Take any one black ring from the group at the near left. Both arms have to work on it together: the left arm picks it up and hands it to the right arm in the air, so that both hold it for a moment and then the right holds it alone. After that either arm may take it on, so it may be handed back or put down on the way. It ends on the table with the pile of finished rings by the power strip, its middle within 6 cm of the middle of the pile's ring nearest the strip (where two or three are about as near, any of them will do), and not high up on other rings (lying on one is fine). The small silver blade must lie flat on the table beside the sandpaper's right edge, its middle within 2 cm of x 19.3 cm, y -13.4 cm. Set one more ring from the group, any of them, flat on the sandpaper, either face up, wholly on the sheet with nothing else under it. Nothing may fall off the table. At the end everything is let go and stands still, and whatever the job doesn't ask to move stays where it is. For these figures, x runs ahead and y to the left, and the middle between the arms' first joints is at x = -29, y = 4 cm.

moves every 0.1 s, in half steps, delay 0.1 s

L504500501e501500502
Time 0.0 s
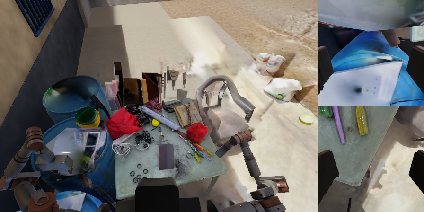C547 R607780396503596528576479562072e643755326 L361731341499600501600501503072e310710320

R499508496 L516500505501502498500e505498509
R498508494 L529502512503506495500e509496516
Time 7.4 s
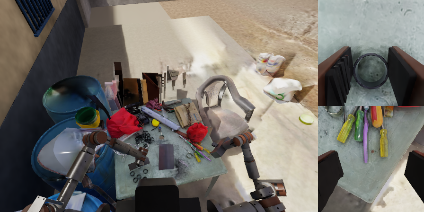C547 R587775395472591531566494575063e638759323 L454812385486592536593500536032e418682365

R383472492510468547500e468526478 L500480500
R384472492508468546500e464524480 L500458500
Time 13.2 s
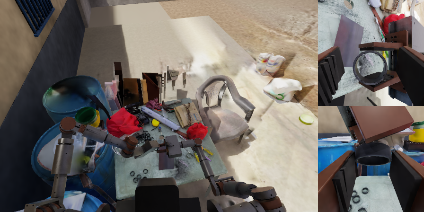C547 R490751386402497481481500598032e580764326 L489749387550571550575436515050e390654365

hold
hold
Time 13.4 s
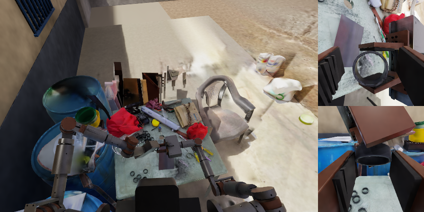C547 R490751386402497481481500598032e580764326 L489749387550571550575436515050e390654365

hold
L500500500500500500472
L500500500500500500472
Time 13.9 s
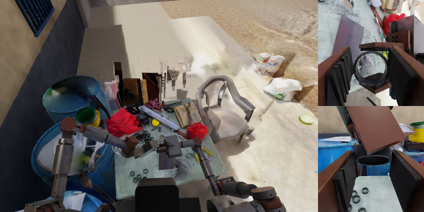C547 R490751386402497481481500598032e580764326 L489750387550571550575436515032e390654365

L500500500500500500491
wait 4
R500500500500500500524
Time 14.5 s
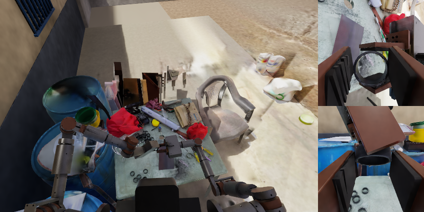C547 R490751386402497481481500598032e580764326 L489750387550571550575436515032e390654365

R500500500500500500524
R500500500500500500509
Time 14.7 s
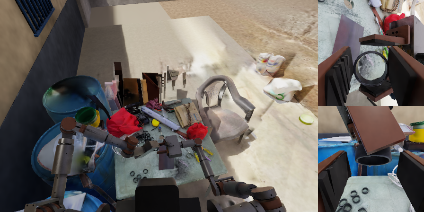C547 R490751386402497481481500598055e580764326 L489750387550571550575436515032e390654365

hold
hold
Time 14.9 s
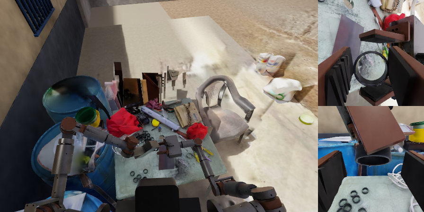C547 R490751386402497481481500598055e581764326 L489750387550571550575436515032e390654365

hold
R522500504
R542500508
R565506514499502496500
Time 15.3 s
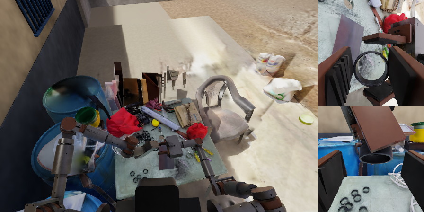C547 R492751386402497480480500598055e582764326 L489750387550571550575436515032e390654365

R582512516498504492500
R574524515497510482500 L486510510498500507490
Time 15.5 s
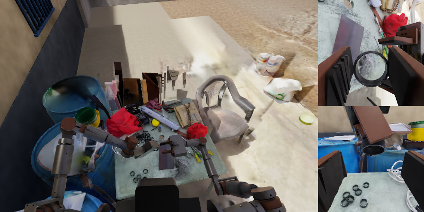C547 R503752388402499481481501598055e588765326 L489750387550571550575436515032e390654365

R559532509493516471500 L474518523496500514490
R551542503490520459500 L458530540496498522490
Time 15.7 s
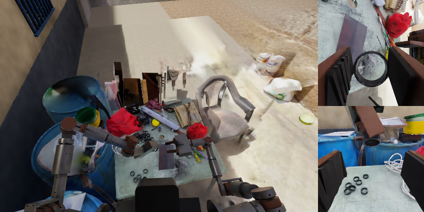C547 R509755389401509487487506599055e594767325 L486752389546574548578440517032e391653364

R546548500489524451500 L444538551494498529490
R546550499490526447500 L431546561492498536490
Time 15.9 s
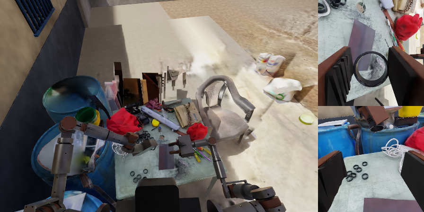C547 R514760389404527496499512599055e600768322 L480757394538580546585450518032e393650363

R547554498489526445500 L423552570491496540490
R550552499488526447500 L423554570491496540490
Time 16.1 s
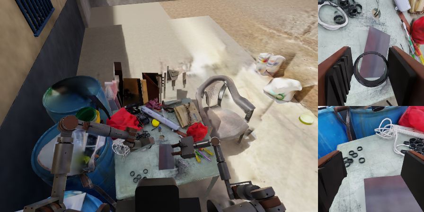C547 R519766389412547504513516598055e605768322 L472762402524587544591465520032e396649363

R551550501490526447500 L425556569491496538490
R549550502489526445500 L428560564492496534490
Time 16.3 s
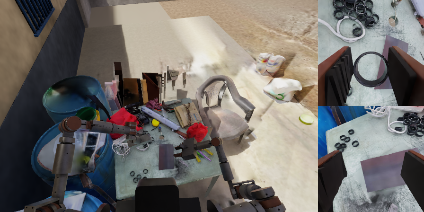C547 R525773388424565509526518595055e608767323 L463767410510590541596480522032e398653364

R547546502489526445500 L430564563492496530490
R546544500490526447500 L432570558494498523490
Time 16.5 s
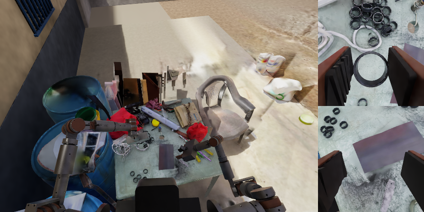C547 R531779388442580512540515590055e609765327 L455774417498592539597492523032e399660366

R546544500490524447500 L437576555496498516490
R540540500490522453500 L447572546497498509490
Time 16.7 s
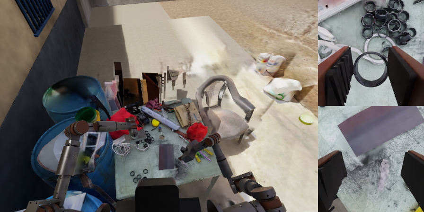C547 R536785388461591513551509585055e607763331 L449782423492592538597498523032e400667367

R532532503491520459500 L457562536
R523524501493514471500 L468546525
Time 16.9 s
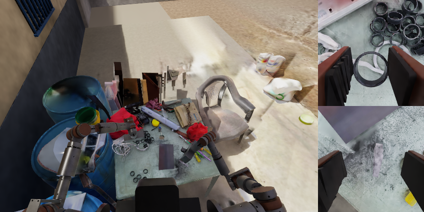C547 R541789388478597512560503580055e604761334 L444789428491592537597500524032e399673369

R513514502497508482500 L478532517
R506506500497504490500 L490516507
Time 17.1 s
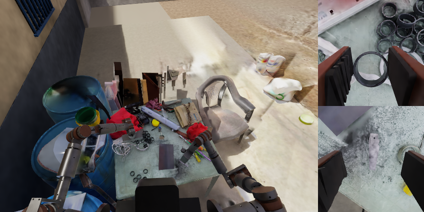C547 R542791388485598511562500578055e602760336 L441792430490592537597501524032e398676369

L498504501
hold
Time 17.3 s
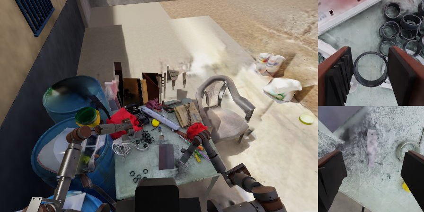C547 R542790388486598511562500578055e601759337 L441793430490592537597501524032e398677369

hold
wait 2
R500520500496500495488 L494508508
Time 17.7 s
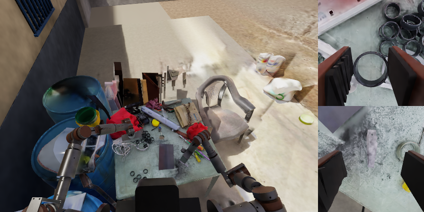C547 R542790388486598511562500578055e601759337 L441793430490592537597501524032e398677369

R498538501493502490488 L488516516
R496558499489502485500 L482526524
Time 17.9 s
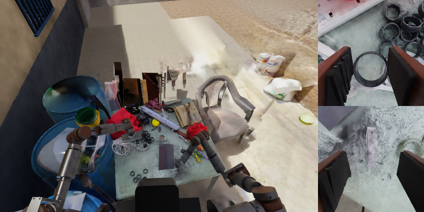C547 R542795388490599508563500577045e599759337 L440795432490592537597501524032e397679369

R494574500486502481500 L478534532
R496566499490502488500 L478542530
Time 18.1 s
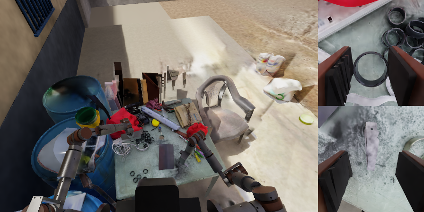C547 R542803388498600502564500577044e596759337 L437798435490592537597501524032e397684369

R498556499494500495500 L480548525
R499538498 L488546514
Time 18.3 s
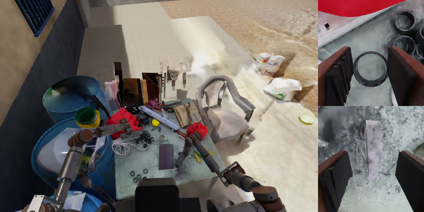C547 R541808389499600501564499576044e595759337 L435803439490592537597501524032e397689369

R500520500 L495542504
R500512500 L500530500
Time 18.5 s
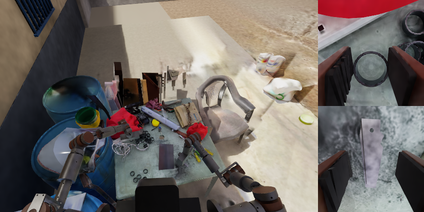C547 R541811389499600501564500576044e595759337 L434807439490592537597501525032e397693369

R500510500 L499522498
R500508500 L499516498
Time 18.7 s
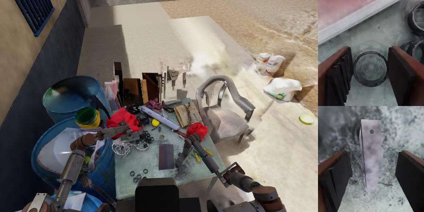C547 R541812389499600501564500576044e594759336 L434810439490592537597501525032e398695369

R499508498 L499512498
R499504498 L500506500
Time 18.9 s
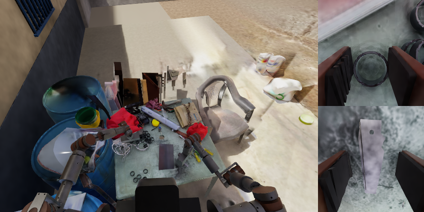C547 R541812389499600501564500576044e594759336 L434811439490592537597501525032e398696368

hold
hold
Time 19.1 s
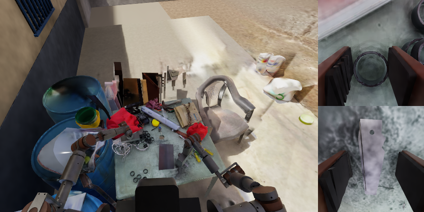C547 R541812389499600501564500576044e594759336 L434811439490592537597501525032e398697368

hold
R500500500500500500495 L502500499500502500514
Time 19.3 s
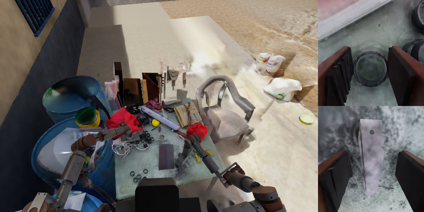C547 R541812389499600501564500576044e594759336 L434811439490592537597501525032e398697368

R500500500500500500495 L502500499500502500507
R502502499500500500491
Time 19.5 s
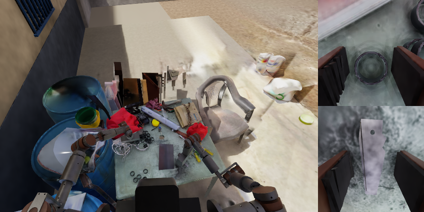C547 R541812389499600501564500577040e594759336 L434811439490592537597501524041e398697368

R500500500500500500491
R500500500500500500491
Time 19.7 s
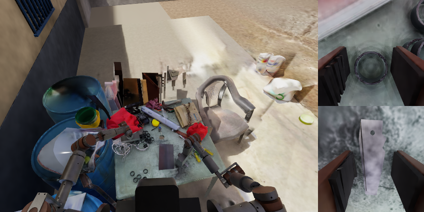C547 R541813389499600501564500577033e594759336 L434811439490592537597501524039e398697368

R500500500500500500491
R500500500500500500491
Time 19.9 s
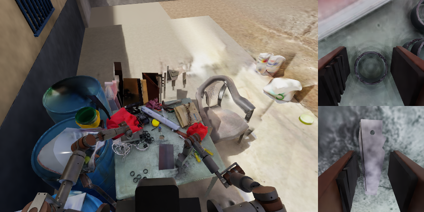C547 R541812389499600501564500577026e594759336 L434811439490592537597501524039e398697368

R500500500500500500491
R500500500500500500491
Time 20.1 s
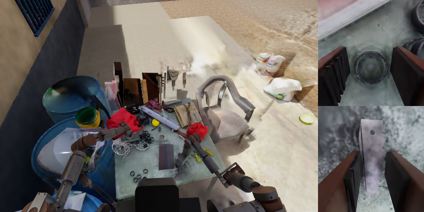C547 R541812389499600501564500577019e594759336 L434811439490592537597501524039e398697368

R499502496500500500491
R499500498500500500492
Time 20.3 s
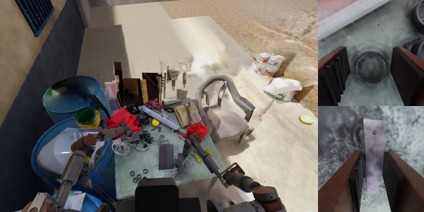C547 R541812389499600501564500577018e594759336 L434811439490592537597501524039e398697368

R500500500500500500495
R500500500500500500495
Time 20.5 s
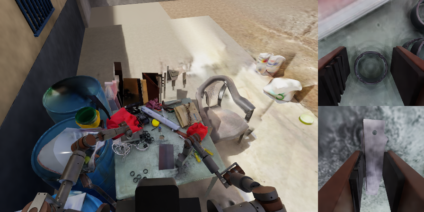C547 R541812389499600501564500577018e594759336 L434811439490592537597501524039e398697368

R500500500500500500506
hold
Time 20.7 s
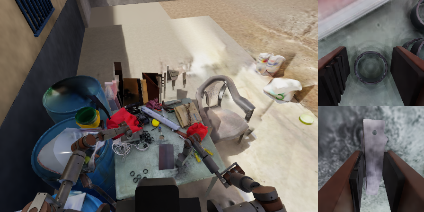C547 R541813389499600501564500577018e594759336 L434811439490592537597501524039e398697368

L498480501
L498462501
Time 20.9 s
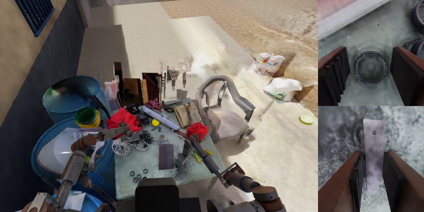C547 R541813389499600501564500577018e594759336 L435811438491593536597501523039e397695369

L507442489
L511430476
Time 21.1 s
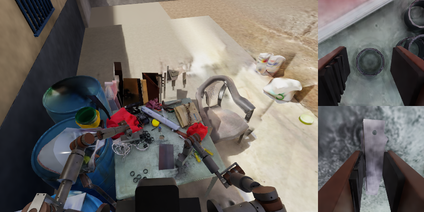C547 R541813389499600501564500577018e594759336 L435805437491593536597501523039e396690369

R500480500 L520422456
R500460500 L529420439
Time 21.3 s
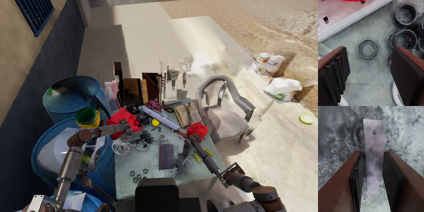C547 R541812388500600500564500577018e594759336 L438797432491593536597500524039e395681369

R497454505500504500500 L536440428502504499500
R498454507502508499500 L542458418502506499500
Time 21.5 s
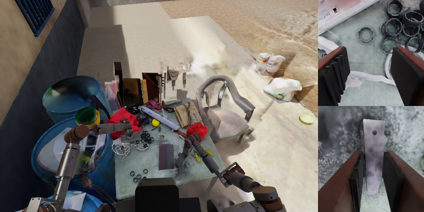C547 R541807388500600500565500576018e594758337 L441789425491592537597500523039e396672369

R495470512502520501500 L547482408500510500500
R490488516501530502500 L552504403500512500500
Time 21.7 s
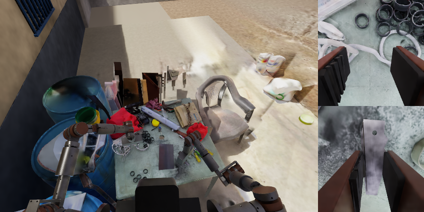C547 R541803389500600501570499571018e592758338 L446788414493593537598500520039e399667368

R489496520500540500500 L552514396501514502500
R487498525500550500500 L552516398501514502500
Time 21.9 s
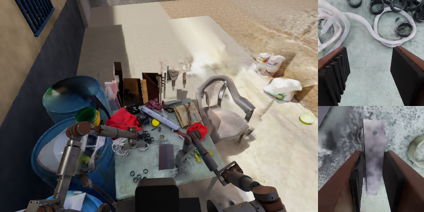C547 R540803391500600501581499559018e589757338 L452789403494593537599500515039e405665366

R483498526498554501500 L552518398500514500500
R482496529499558502500 L552518398500514500500
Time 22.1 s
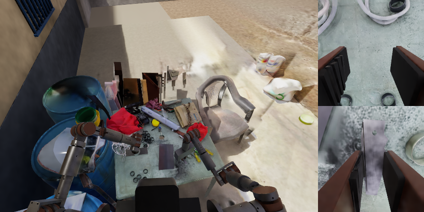C547 R539803394500600500592500540018e585756338 L457791392496592538599500511039e412664364

R483496526501554502500 L546514413498512501500
R484498524500548500500 L540512425498510501500
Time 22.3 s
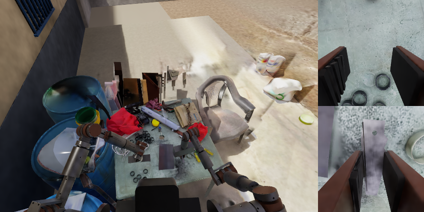C547 R537803398500600501598500519018e580755338 L463793381498593537600500506039e419663362

R487506519500538500500 L529510445500506500500
R490512514500528500500 L519508461
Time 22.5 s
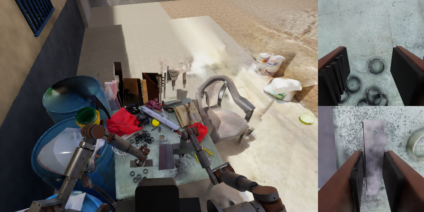C547 R536803400500600501600500504018e577754338 L466794375499593538600500503039e423664360

R495530506500516500500 L509504481
R497546503500506500500 L503500495e488514508
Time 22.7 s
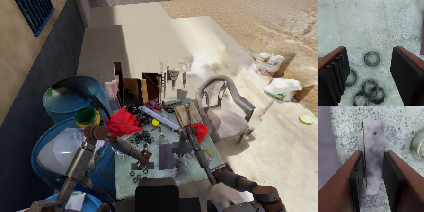C547 R535805402500600502600500497018e576754338 L467794373499593538600500503039e424664360

R499534502 Le483518512
R499520498
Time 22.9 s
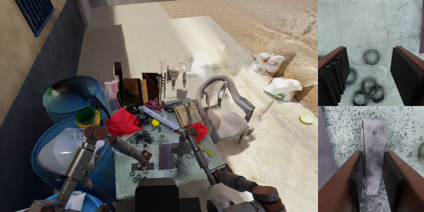C547 R535809402500600501600500496018e575754338 L467794373499592538600500504039e424665360

R500514500
R500512500
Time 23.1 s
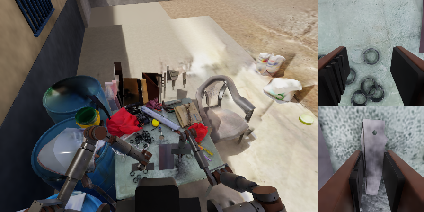C547 R535811402500600501600500496018e575755337 L467794373499593538600500504039e423666361

R499506498
Le491510505
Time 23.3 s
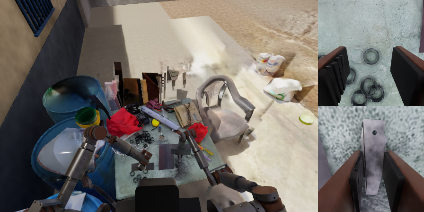C547 R535812402500600501600500496018e575755337 L467794373499593538600500504039e422666361

Le491510505
hold
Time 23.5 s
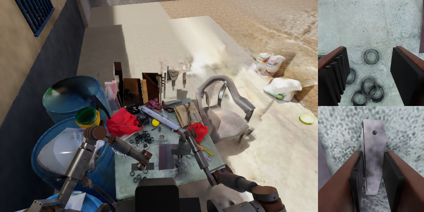C547 R535812402500600501600500496018e575755337 L467794373499593538600500504039e422666361

hold
hold
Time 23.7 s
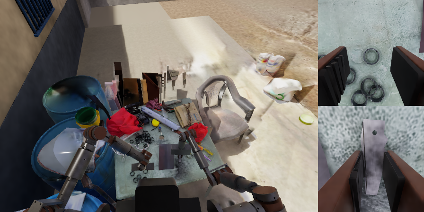C547 R535812402500600501600500496018e575755337 L467794373499593538600500504039e422667361

R501500502500500500514 L501510502500502500509
R500500500500500500513 L501520504501502502509
